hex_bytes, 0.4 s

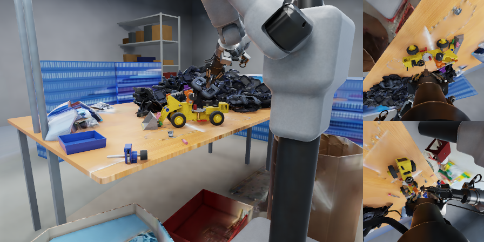R 157 58 1190, -58 62 -52, 19 -53 -83, 22. L 131 88 1156, -23 73 65, -97 -20 -11, 15. Camera 295, 0 23 97, 100 0 0

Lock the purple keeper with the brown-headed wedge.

7EE7F9842800800800BDD8047FC804800800800FFF
